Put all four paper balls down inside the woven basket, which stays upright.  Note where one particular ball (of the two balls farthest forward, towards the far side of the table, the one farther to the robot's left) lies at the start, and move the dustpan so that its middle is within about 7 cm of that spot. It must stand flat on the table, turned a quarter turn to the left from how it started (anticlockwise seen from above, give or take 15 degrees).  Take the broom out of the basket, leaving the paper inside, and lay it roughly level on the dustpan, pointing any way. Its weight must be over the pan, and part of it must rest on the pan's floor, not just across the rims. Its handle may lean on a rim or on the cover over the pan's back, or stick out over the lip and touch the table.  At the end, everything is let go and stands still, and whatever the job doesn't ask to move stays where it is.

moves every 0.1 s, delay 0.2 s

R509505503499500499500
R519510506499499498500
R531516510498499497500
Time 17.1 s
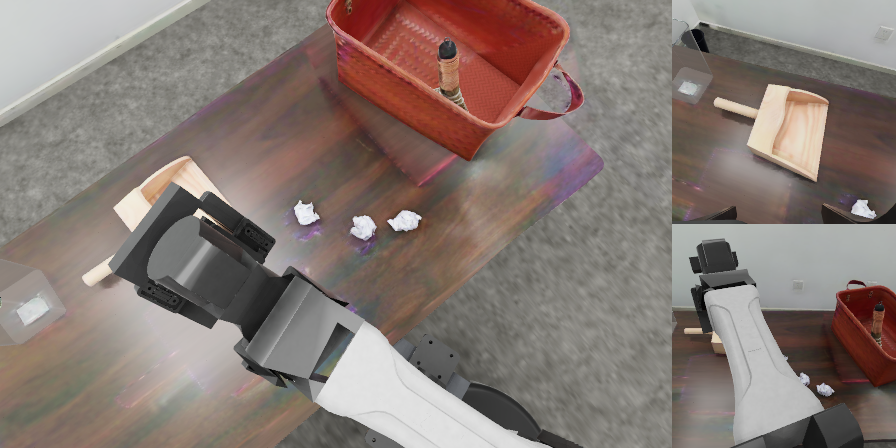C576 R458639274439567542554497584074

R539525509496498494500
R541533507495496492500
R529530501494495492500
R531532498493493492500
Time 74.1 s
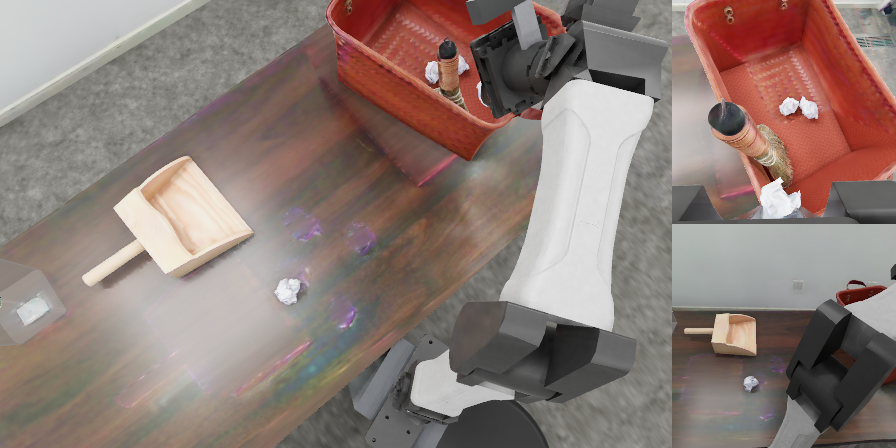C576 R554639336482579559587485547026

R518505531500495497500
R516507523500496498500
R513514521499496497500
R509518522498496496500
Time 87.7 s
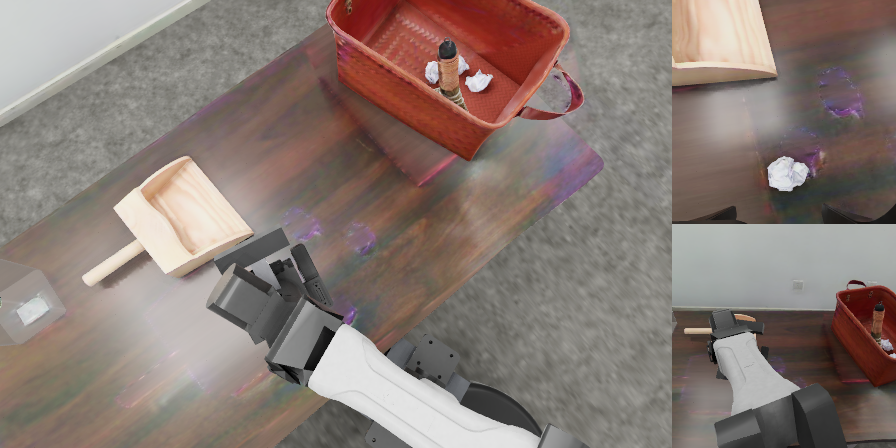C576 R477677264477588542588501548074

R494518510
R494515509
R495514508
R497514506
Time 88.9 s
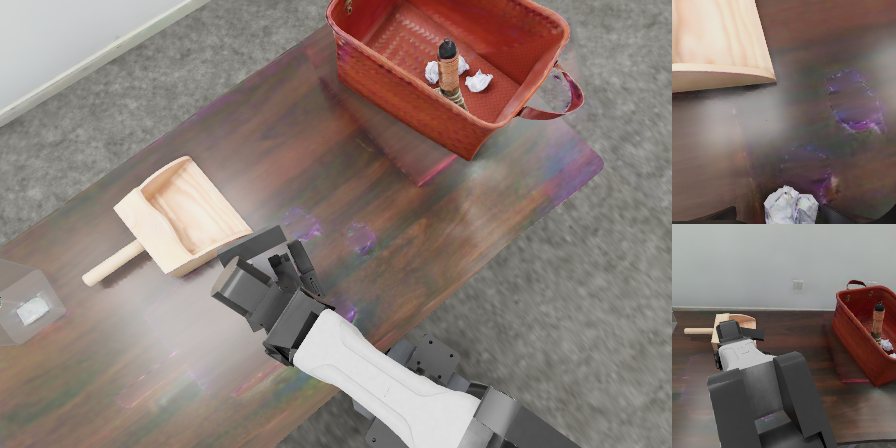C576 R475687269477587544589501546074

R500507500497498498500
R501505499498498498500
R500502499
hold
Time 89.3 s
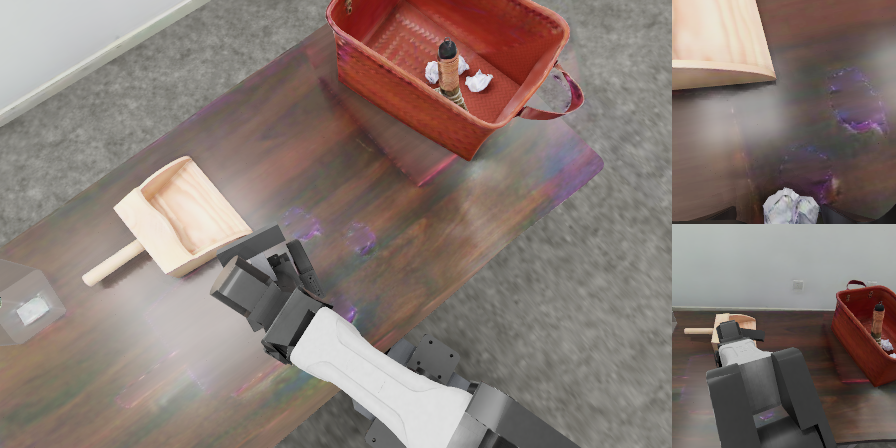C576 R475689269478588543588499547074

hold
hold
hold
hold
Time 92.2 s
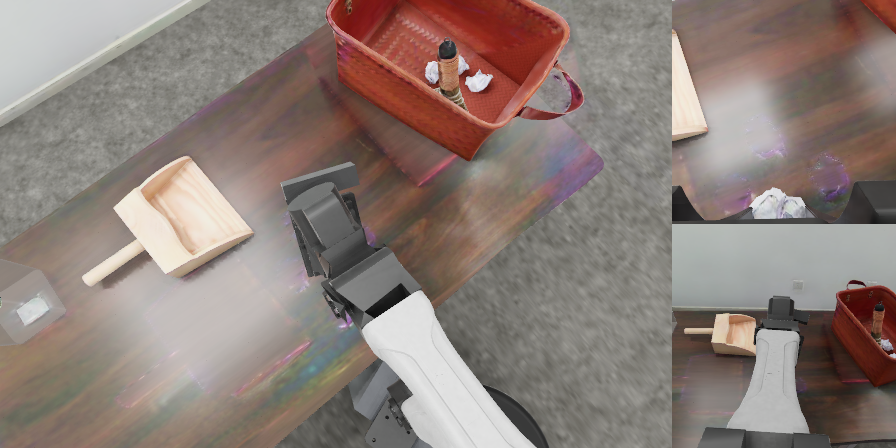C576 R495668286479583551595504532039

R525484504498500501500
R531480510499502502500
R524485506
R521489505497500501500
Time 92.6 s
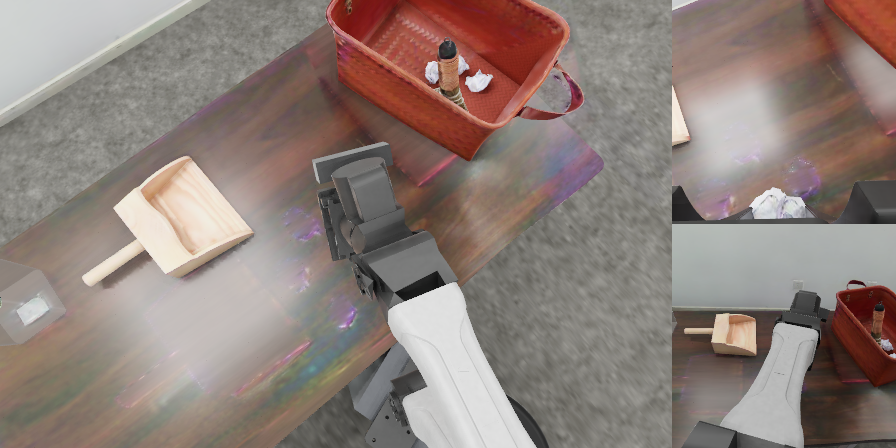C576 R504663291479583552596506528039

R522491505495500502500
R528489510495502502500
R522492505496501502500
R519492505496500502500
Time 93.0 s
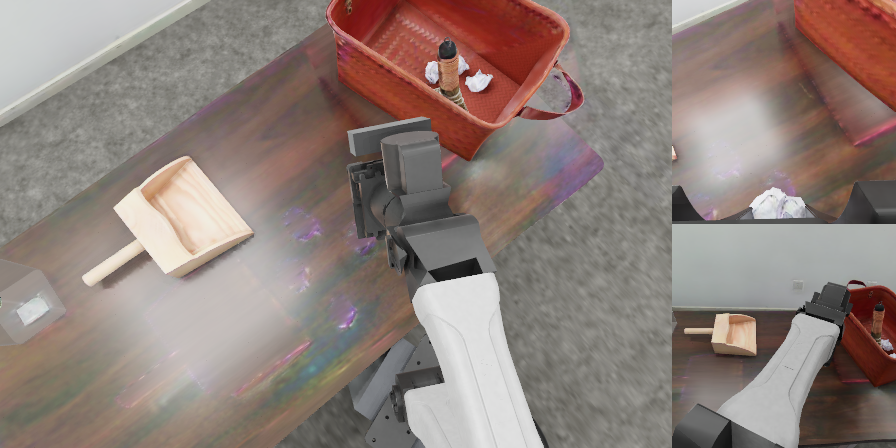C576 R513657298480581555597508523039

R520492506496501503500
R527489512496503503500
R520492507496502503500
R517493507496502503500
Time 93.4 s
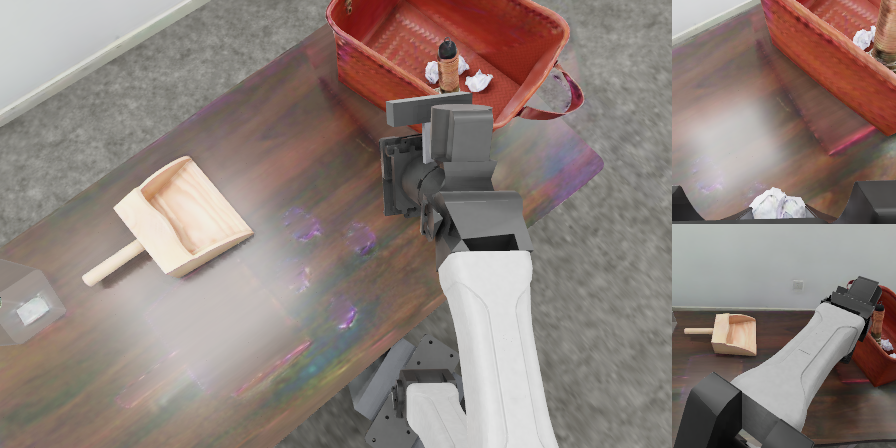C576 R522652304481580557598510519039

R518493508496502504500
R525491513496504504500
R519494508496503503500
R516494509496503504500
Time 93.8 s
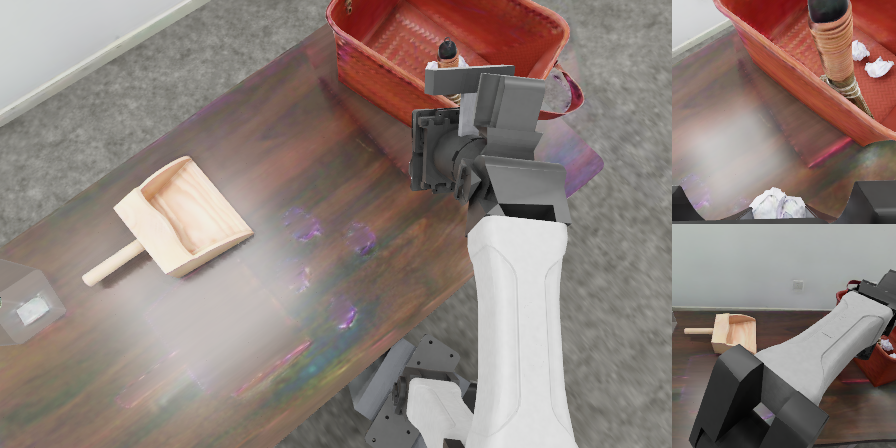C576 R530648311482579559598512513039

R516495510496503505500
R523493516496505505500
R518497510496504504500
R515498511496504504500
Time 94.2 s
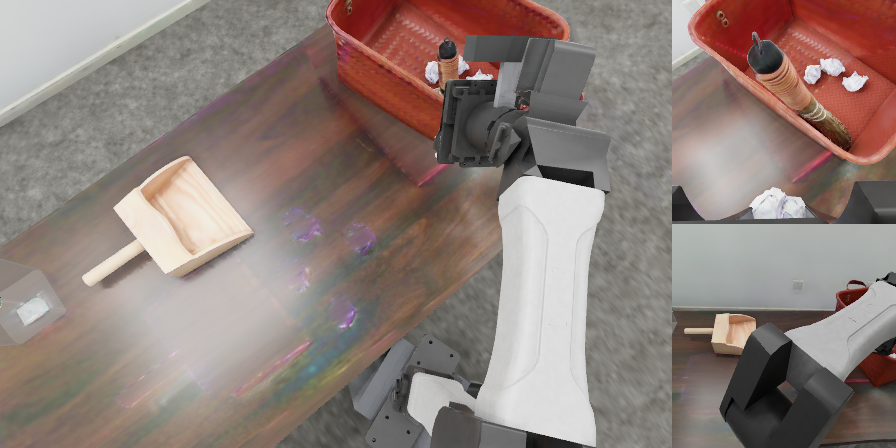C576 R538643318484577561599514508039

R515498513496504505500
R521496521496506506500
R516499514496505505500
R513502514496506505500
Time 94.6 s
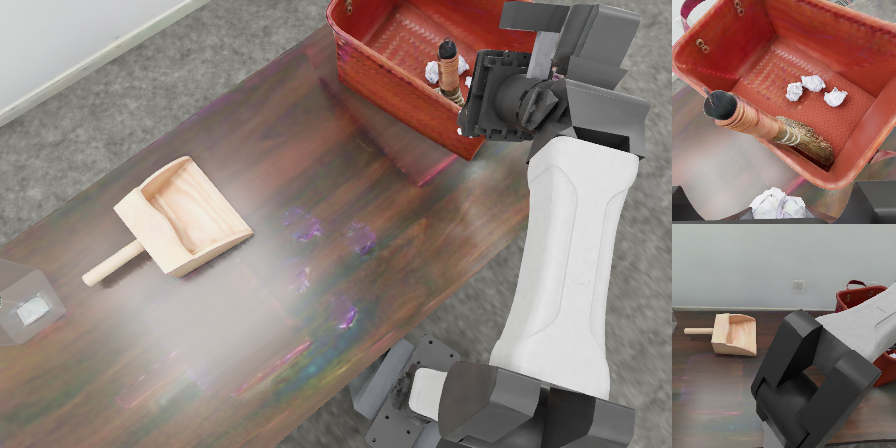C576 R546640326486576563599516503039

R511503516495507507500
R515502525496509507500
R512504517495508507500
R509509517495509507500
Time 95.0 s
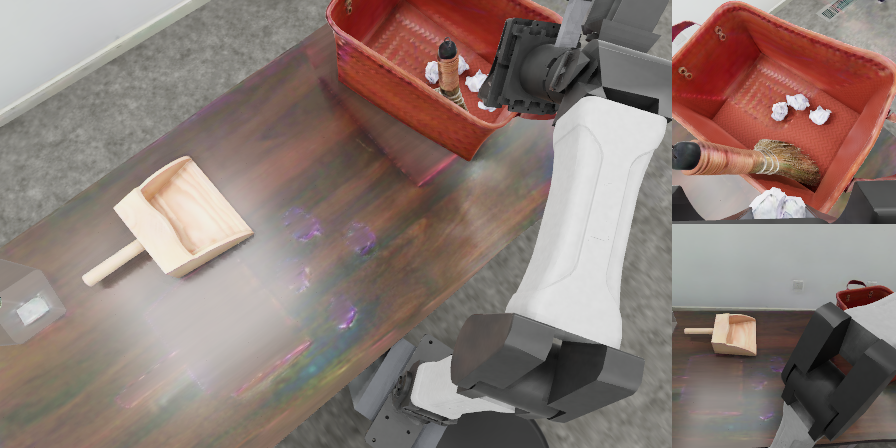C576 R553638336488574566598517499039

R506511520494509508500
R509512530495511507500
R506513520494510506500
R501520518493511506500
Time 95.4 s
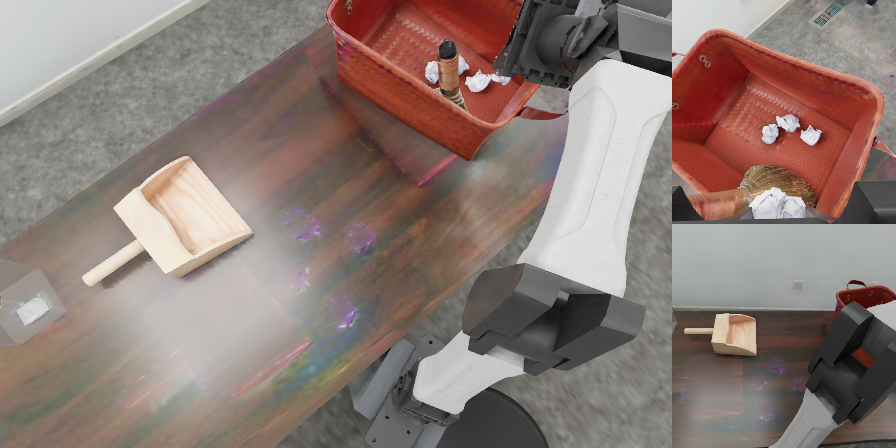C576 R559638346490573568598521493039

R497524519492512506500
R498527529493513505500
R496525521492511504500
R489533516490511504500
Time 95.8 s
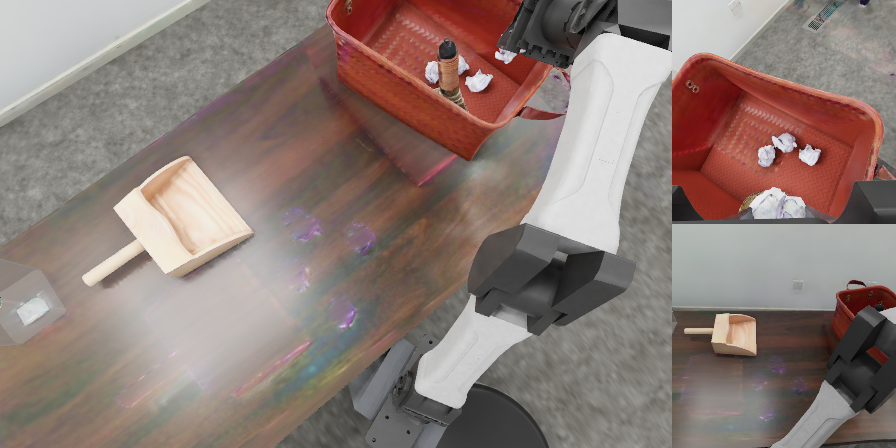C576 R562640356491572569596525485039

R485537512489511503500
R484541516489512503500
R487535512490510502500
R489540507489510502500
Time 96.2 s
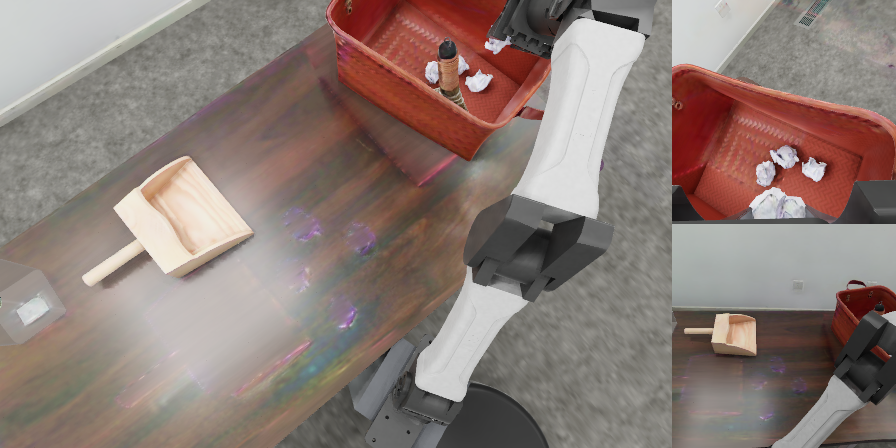C576 R560648364494574567594527478039

R490543501488510501500
R490548500487511501500
R490543500488509501500
R490548498488507501500
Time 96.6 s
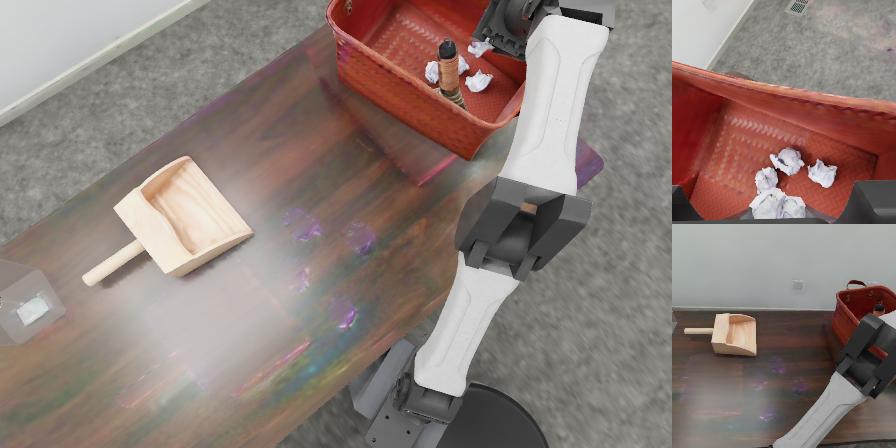C576 R557657368497578563592527471039

R492547496488507501500
R494543495489506501500
R494541496490506500500
R493539496490505500500
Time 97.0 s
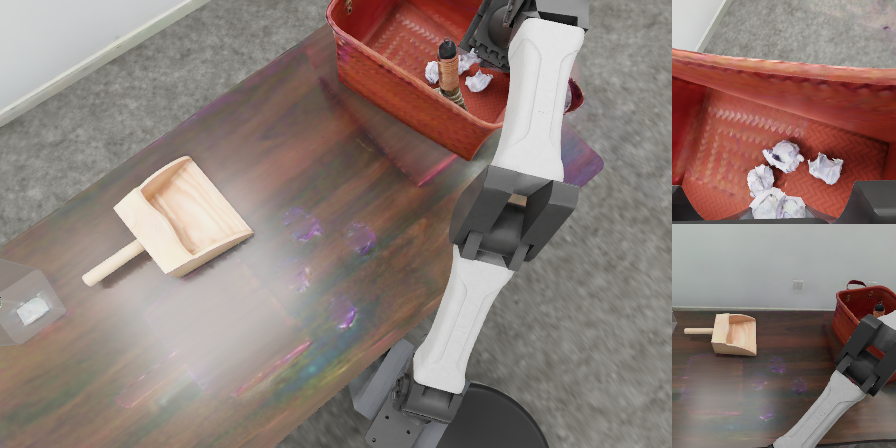C576 R555667368498583556590526465039

R493532496491505500500
R493529496492504500500
R494524496493504499500
R495520496494504499500
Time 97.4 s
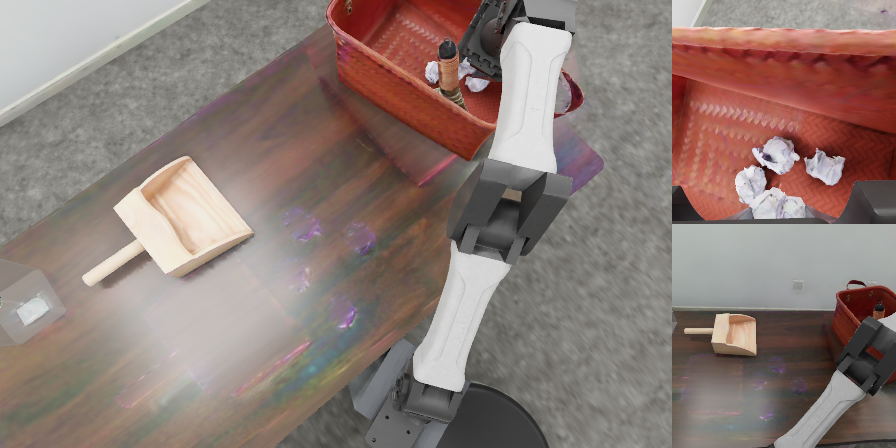C576 R554674368498586551589525461039

R494520496494504499500
R494522495493503500500
R494525495493503500500
R494524495493503499500
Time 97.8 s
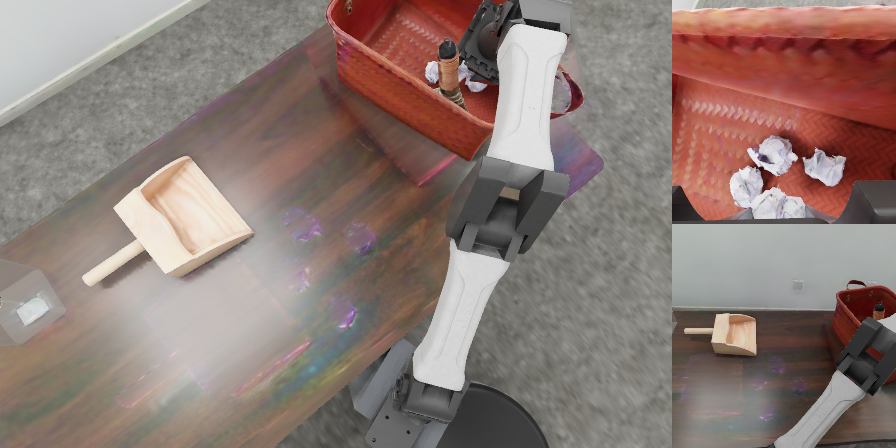C576 R554676368498587550588525460039

R494518495494503499500
R494514495495503499500
R494513495495503499500
R495513495495503499500
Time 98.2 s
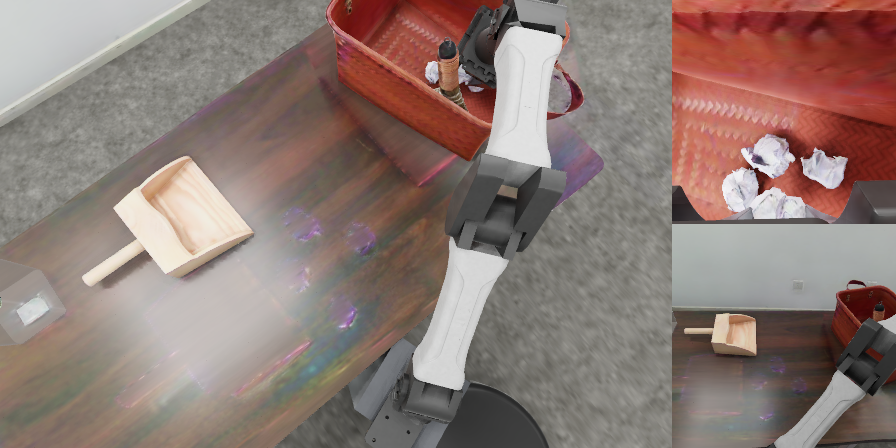C576 R554679368498588548588524459039

R494513495495503499500
R495513495495502499500
R496512495496502500500
R499510495497501500500
R501506495
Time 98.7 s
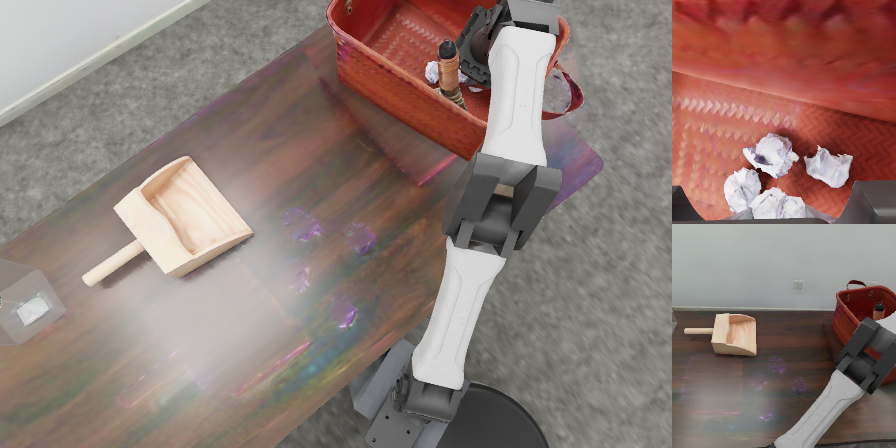C576 R552681368500589546588522457039

R502500499
R502496502
R502495502
R502494502
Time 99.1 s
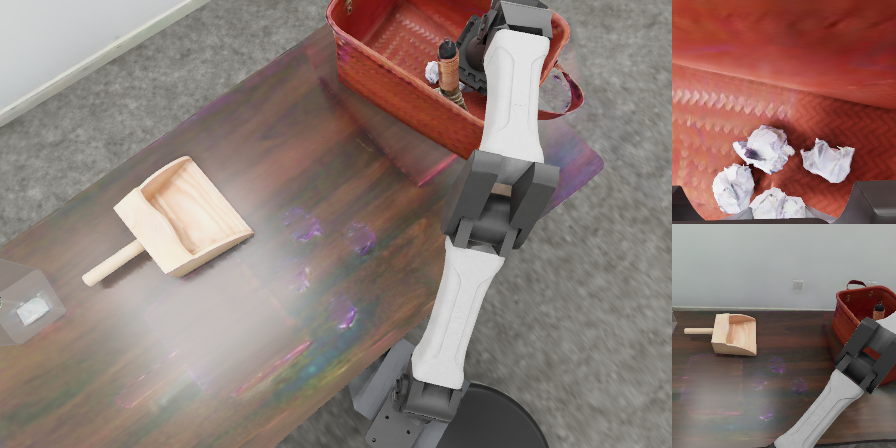C576 R552684366500590543587521456039

R502495502
R501495502
R500495502
R500495502
R500495502
R500494502
R500495502
R500495501
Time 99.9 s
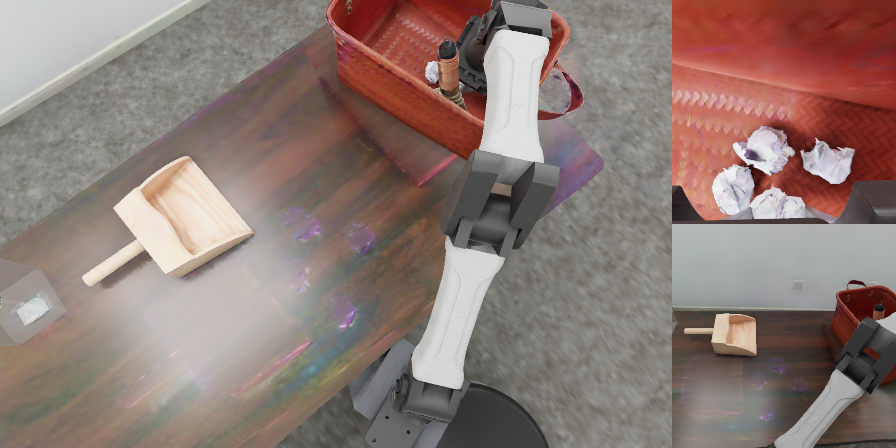C576 R552684366500590543587521456039

R499495501
R499495501501500500518
R499495501500500500518
R500495500500500500512
R500495500
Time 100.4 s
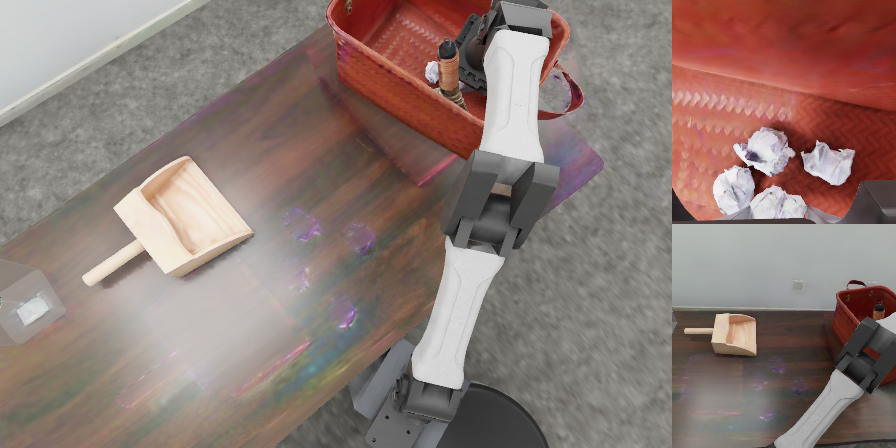C576 R552684367500590544587521456052

R500497499
R500498499
R500499498
R499491496500501501500
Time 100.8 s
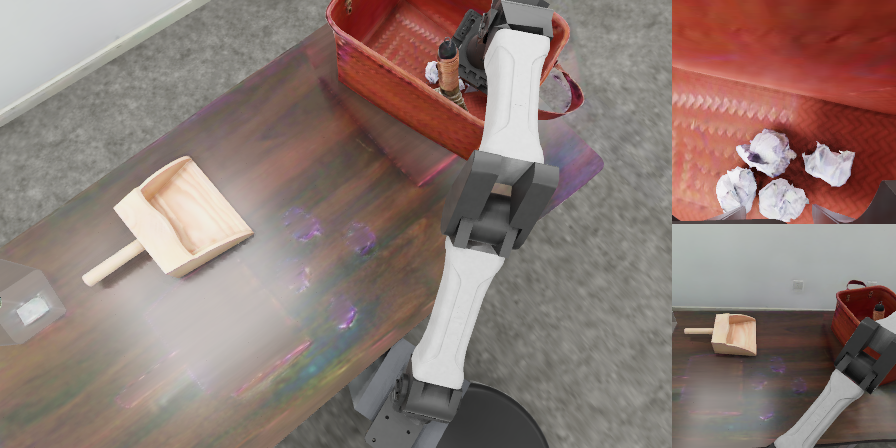C576 R552683367500589545587522456057

R497483494500502502500
R496460495504507505500
R496436497510511507500
R501416493513515508500
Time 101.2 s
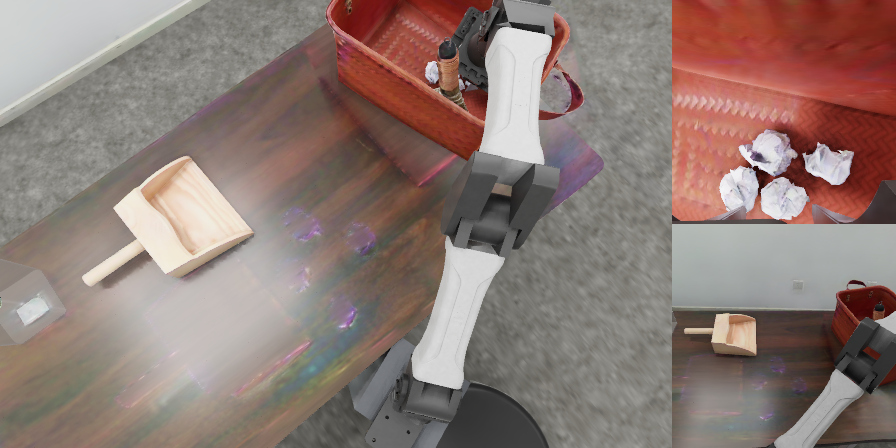C576 R552682367500589545587522456057

R503429495512512507500
R508434488510513509500
R514450472504513511500
R517456456499513513500
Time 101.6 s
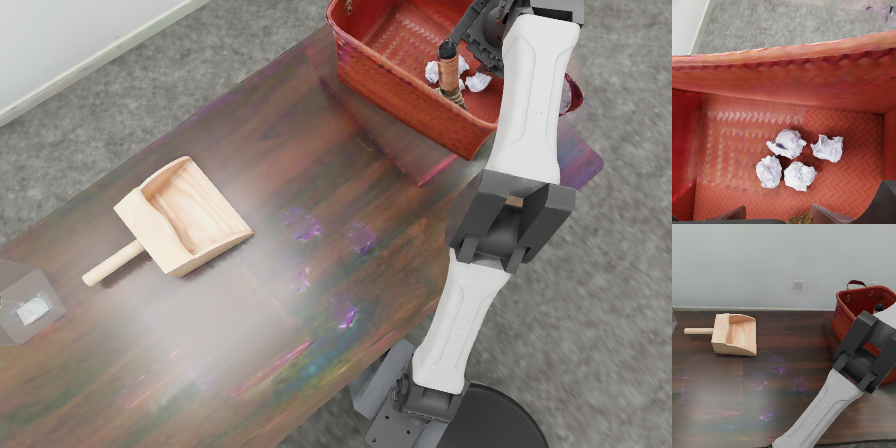C576 R552660366502584555581530450057

R513463448497510512500
R506471447497507511500
R498482450496505510500
R493493464495502509500
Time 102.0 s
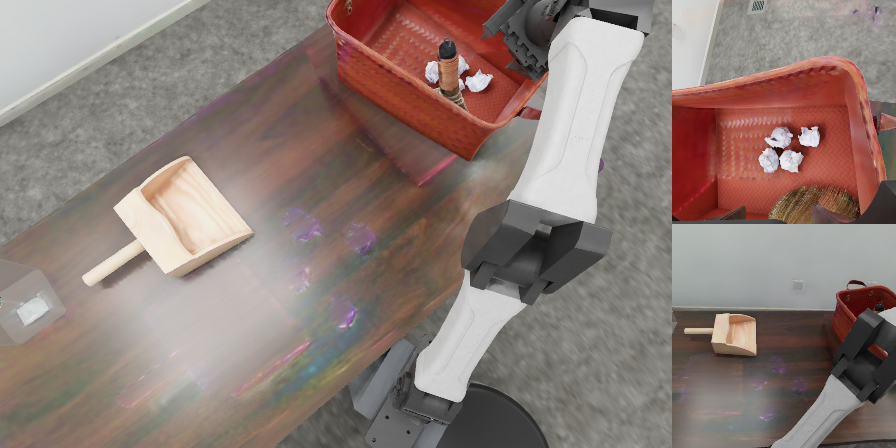C576 R559645355503582558572538442057

R489499466495502508500
R486502462494502508500
R483501454494503508500
R487495465497503506500
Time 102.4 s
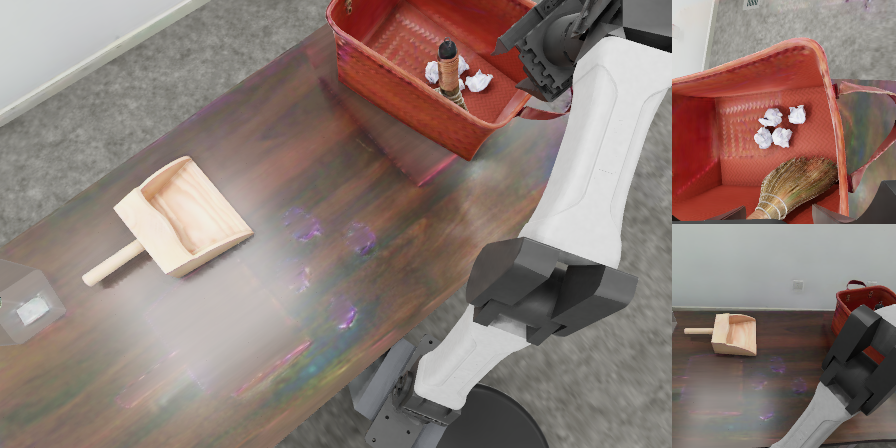C576 R558640343501584555568540439057

R482495468498503505500
R476501469497502505500
R469507465495502506500
R475506475497502505500
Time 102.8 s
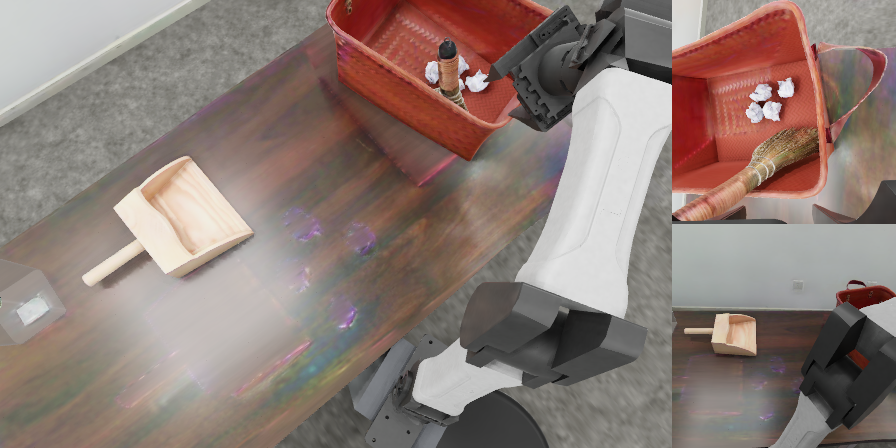C576 R554638332499586552566539436057

R470506479497501504500
R466508480497502503500
R461512477496502503500
R470509483497502502500
